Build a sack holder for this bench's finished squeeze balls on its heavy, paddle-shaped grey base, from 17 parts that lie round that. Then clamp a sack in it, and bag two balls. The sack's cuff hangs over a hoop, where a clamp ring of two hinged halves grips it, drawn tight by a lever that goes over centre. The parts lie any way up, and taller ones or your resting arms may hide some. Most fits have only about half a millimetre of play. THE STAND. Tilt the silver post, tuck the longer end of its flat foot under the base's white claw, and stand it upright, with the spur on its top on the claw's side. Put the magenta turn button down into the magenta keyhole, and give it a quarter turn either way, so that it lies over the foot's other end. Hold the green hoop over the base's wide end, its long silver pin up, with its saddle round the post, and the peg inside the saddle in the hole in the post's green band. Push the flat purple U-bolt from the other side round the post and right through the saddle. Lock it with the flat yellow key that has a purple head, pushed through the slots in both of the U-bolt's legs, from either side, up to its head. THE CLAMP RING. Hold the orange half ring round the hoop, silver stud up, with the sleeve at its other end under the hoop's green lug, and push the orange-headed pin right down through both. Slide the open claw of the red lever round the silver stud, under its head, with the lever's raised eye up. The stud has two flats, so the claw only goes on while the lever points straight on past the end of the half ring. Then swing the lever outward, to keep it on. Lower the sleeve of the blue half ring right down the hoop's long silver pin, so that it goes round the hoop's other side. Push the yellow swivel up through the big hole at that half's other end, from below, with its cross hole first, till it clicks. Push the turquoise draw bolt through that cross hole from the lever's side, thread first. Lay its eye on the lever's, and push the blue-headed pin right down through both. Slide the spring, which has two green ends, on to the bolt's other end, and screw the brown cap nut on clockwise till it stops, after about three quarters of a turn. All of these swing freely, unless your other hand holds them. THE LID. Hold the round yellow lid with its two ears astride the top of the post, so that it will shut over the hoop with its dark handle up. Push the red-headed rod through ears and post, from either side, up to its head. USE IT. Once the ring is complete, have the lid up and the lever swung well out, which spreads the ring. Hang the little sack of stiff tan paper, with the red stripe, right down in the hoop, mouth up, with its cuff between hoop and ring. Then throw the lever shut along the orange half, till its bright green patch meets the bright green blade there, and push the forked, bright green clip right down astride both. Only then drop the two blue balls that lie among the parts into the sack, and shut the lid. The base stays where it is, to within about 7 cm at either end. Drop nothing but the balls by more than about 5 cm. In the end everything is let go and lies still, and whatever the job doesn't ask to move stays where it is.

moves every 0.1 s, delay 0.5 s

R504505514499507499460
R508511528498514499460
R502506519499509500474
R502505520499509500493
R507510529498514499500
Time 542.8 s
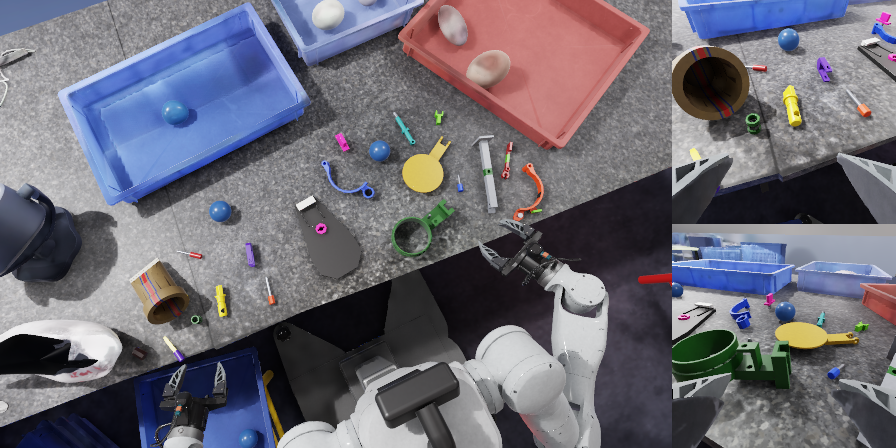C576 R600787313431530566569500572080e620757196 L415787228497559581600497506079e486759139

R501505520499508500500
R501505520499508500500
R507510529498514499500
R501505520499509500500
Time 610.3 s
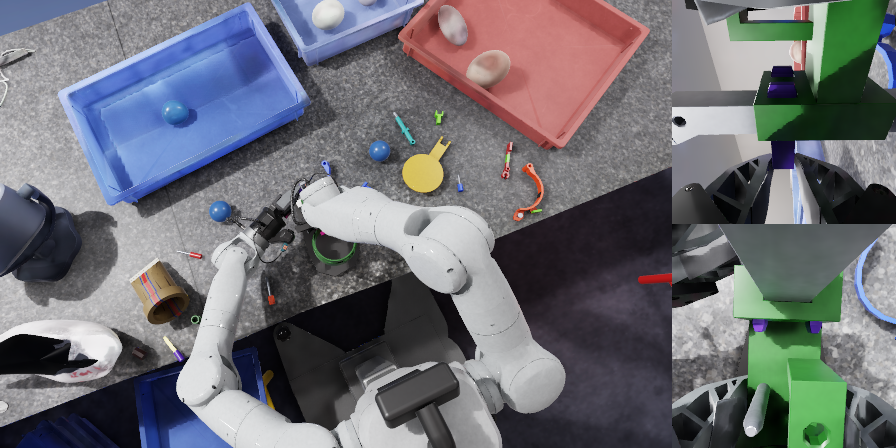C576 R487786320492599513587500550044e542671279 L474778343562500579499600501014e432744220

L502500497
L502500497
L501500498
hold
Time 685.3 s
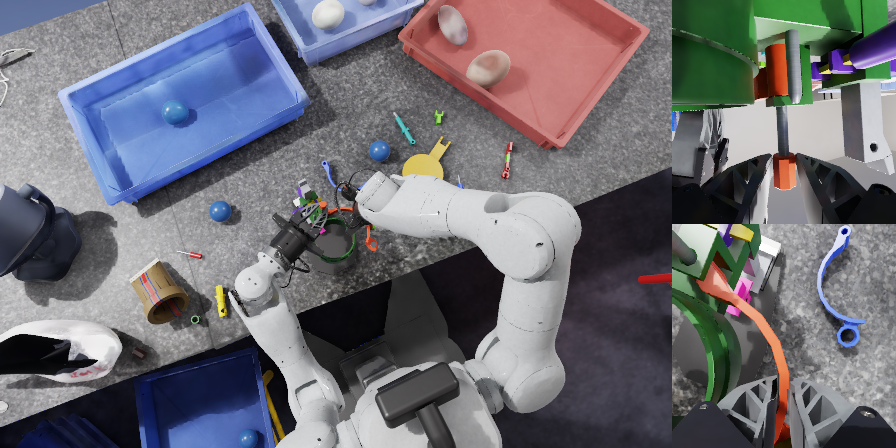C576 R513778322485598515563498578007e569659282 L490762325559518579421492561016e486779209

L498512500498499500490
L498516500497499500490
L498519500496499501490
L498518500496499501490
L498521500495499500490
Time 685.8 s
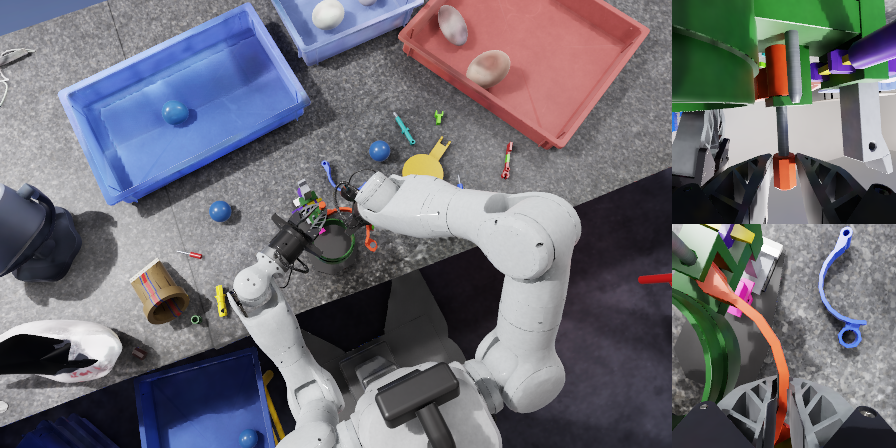C576 R513778322484598515563498578007e569659282 L489762324560518578421492561015e486779209

L497524499495499500490
L497525499495499501490
L497527499494499501490
L497529499493498501490
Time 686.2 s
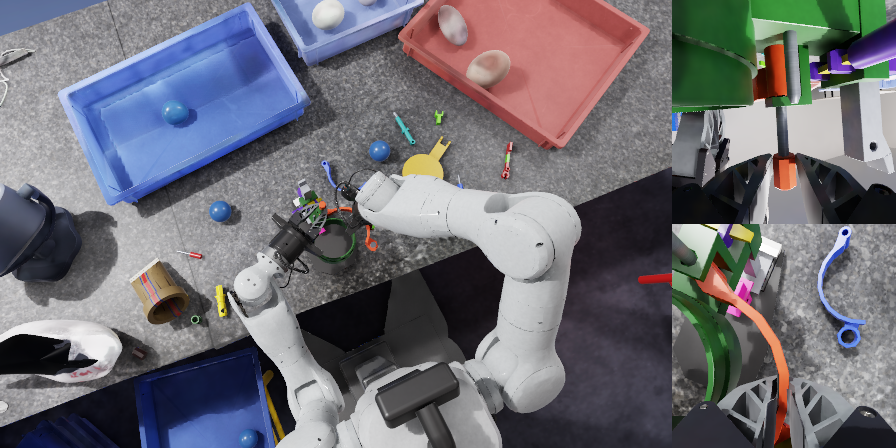C576 R513778322485598516563498578007e569659282 L490762325560517578422491561015e486779209

L497531499493498500490
L497532499493499500490
L497532499493499501490
L497533499493499501490
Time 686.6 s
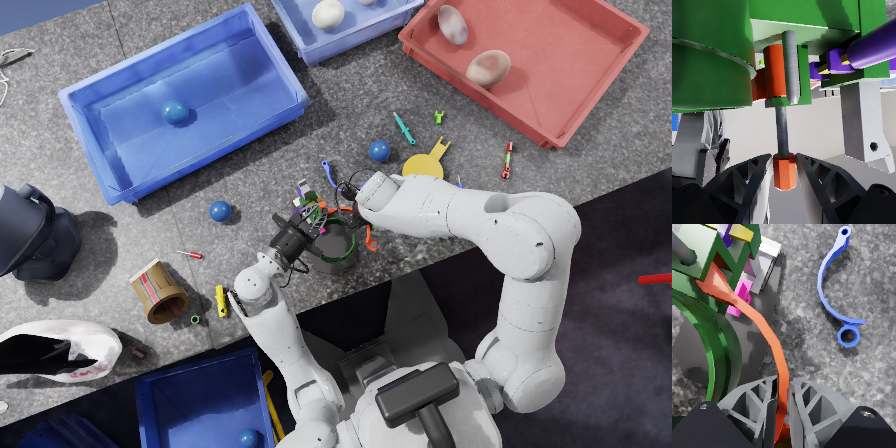C576 R513778322485598516563498578007e569659282 L490762325560516578422490562015e486779209

L497534499493498501490
L497535499493498500490
L497537499493499500490
L497536499493499500490
L496536500493499500490
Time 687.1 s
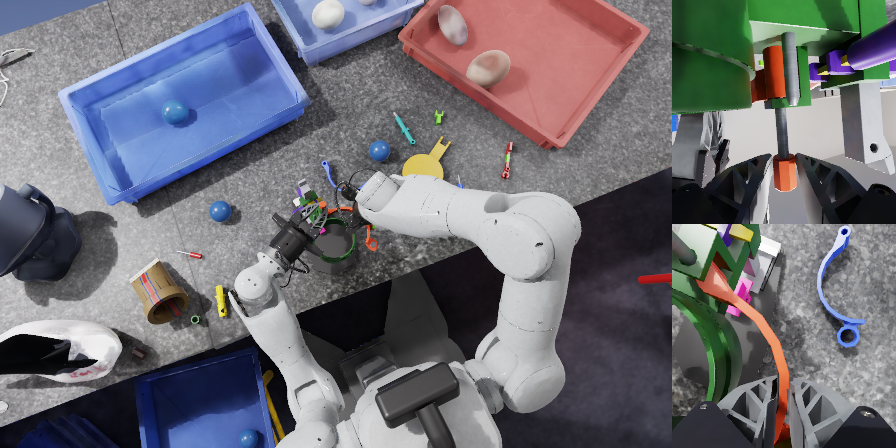C576 R513778322485598516563497578007e569659282 L490762325560516579422490562016e486779209

L497535499493499501490
L498532497493498501490
L499507498498499500493
L500505500499500500493
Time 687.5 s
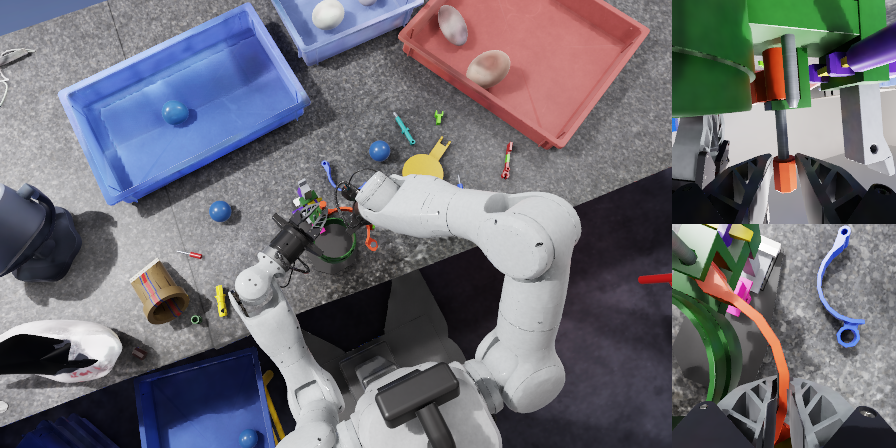C576 R513778322485598516563497578007e569659282 L490763325560516579422490561016e486780208

L499505500499500500494
L497505499
L498505499
L499505500
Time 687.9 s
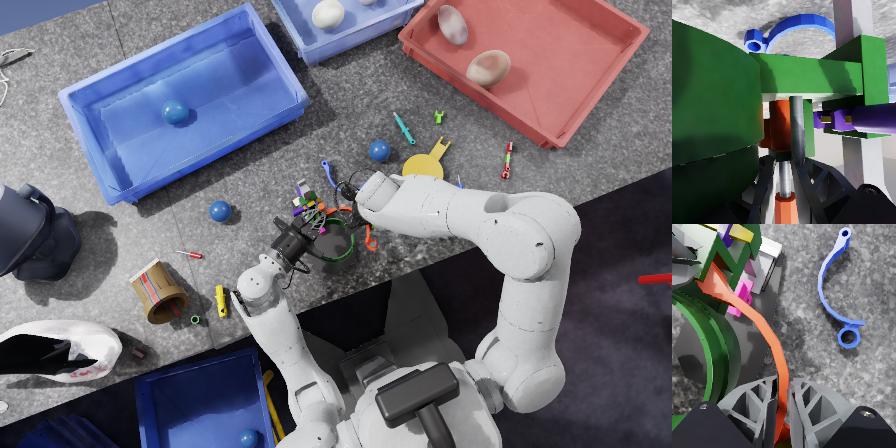C576 R513778322484598516563498578007e569659282 L489771325558522578421493561007e487780207

L499505500
L499504499
L499504499
L499504499
L499504499
L499504499
L499504500
L499504500
L499504499
L499504499
L499504499
L499504499
L499504500
L499503499502500498494
L499503499504500496494
L498504499505500494494
L499504499505500494494
L499504500505500495494e515499504
L499506500505500495494e516498505
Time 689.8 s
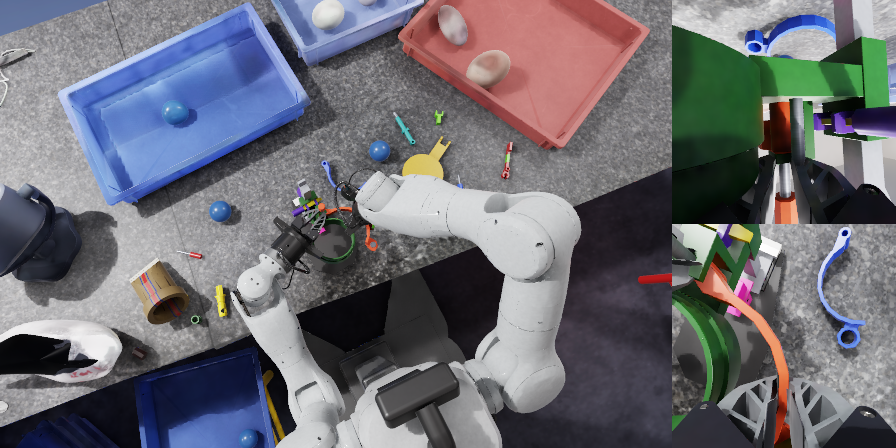C576 R513778322484598516563497578007e569659282 L489772325559521578421493561007e487780207

L498507500505499494494
L498509500504499494494
L498509499503500494494
L498509499504500495494
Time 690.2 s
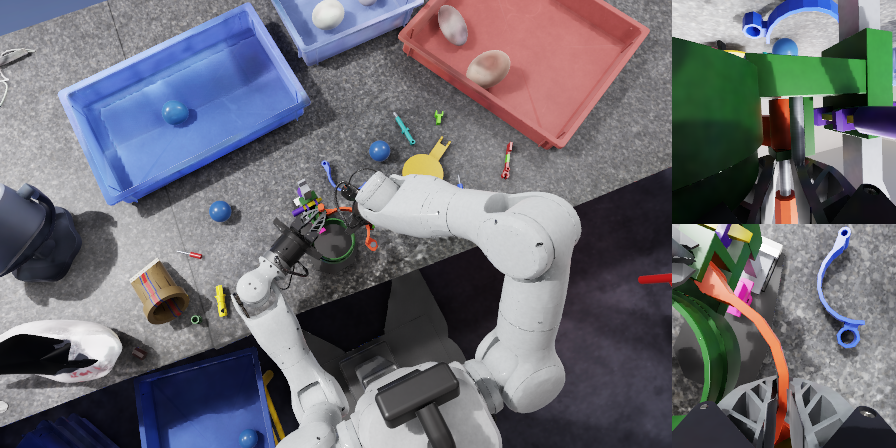C576 R513778322485598516563497578007e569659282 L489770325561508579421493561007e490780207

L498509499504500495494
L498509499503500495494
Re500500500 L498509500501499497494e501500500
L498508500502499497494
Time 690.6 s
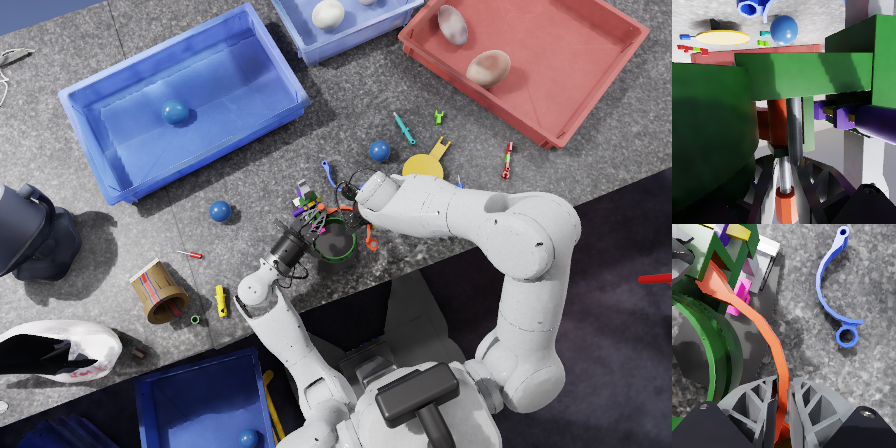C576 R513778322485598516563497578007e569659282 L489770325561495579421493561007e494779209

L498508500504500495494
L498508500504500494494
Re500500500 L498509500501500497494e500500501
L499510500
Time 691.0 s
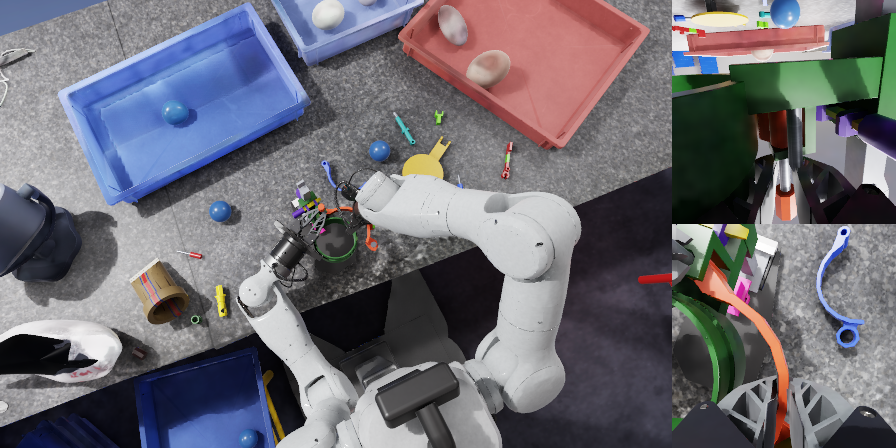C576 R513778322485598516563497578007e569659282 L489770324562487578421493561007e494779210

L499510500
L499510500
L499510500
L499510500
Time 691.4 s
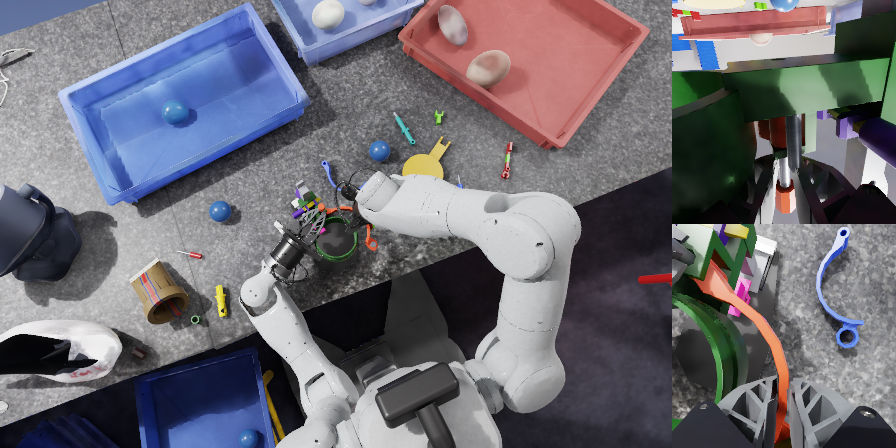C576 R513778322485598516563497578007e569659282 L489769324561477576421493561007e495779211

L499510500
L499510500
L499510500
L499510500
L499510500
L499510500
L499510500
L499510500
L499510500497499500514
L499510500497499500506
L499510500
L501506499
L501506499
L501506499
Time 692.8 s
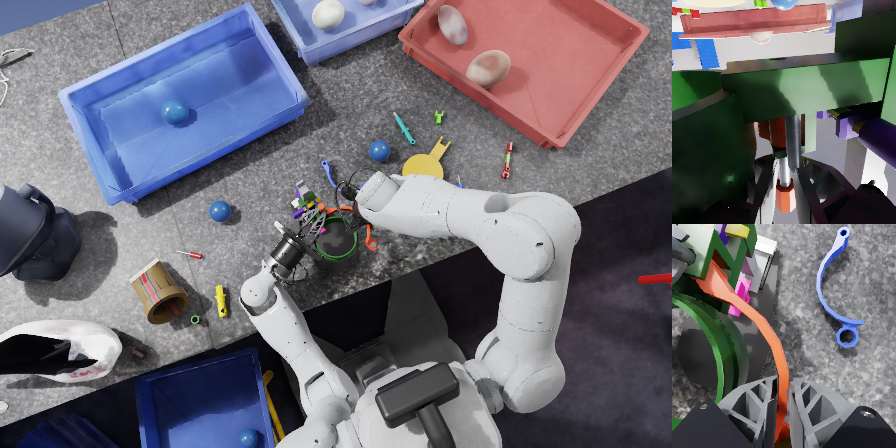C576 R513778322485598516563497578007e569659282 L489769324561477576421493561008e494779211

L499505497
L498505495
L497504494
L497502493
L497501494498500501500
L497499495496500503500
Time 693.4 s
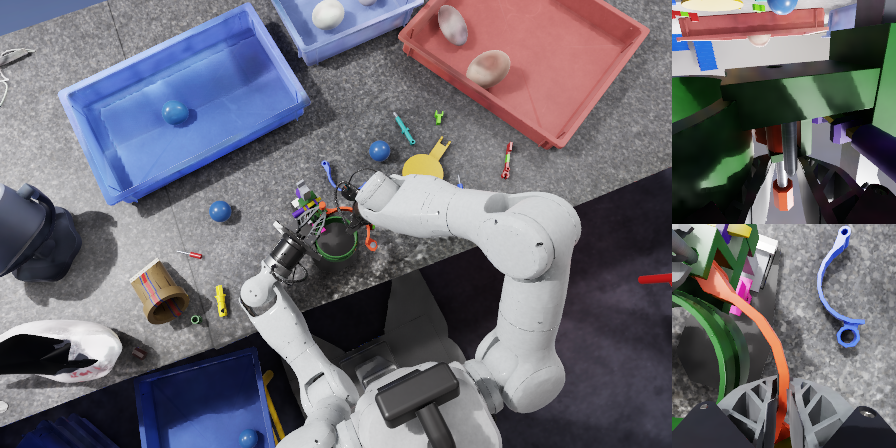C576 R513778322485598516563497578007e569659282 L488770325560478577421493560014e495779211

L498497496495500504500
L498496496496500504500e504500500
L498495496496500504500e505499501
L497494496496500503500
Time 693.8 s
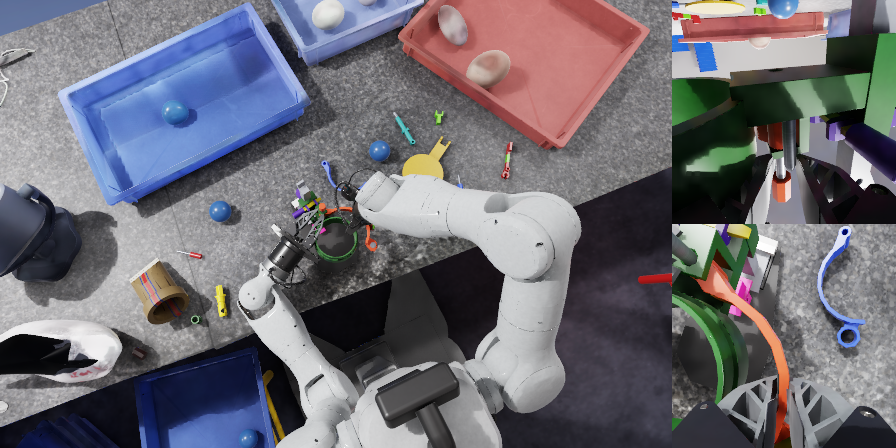C576 R513778322485598516563497578007e569659282 L487771323560479577420495560014e495779209

L497491496495499505500
L496489496493499507500
L497485496493500507500
L497485496493500507500
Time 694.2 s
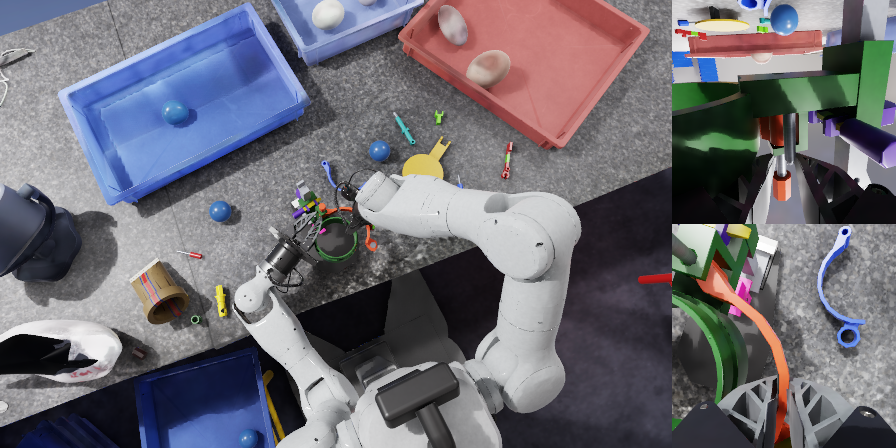C576 R513778322485598516563497578007e569659282 L486772321561490579421495561013e495779208

L497483497493499508500
L497482497493499508500
L498480497494500507500e475500498
L498480497494500506500e471500497
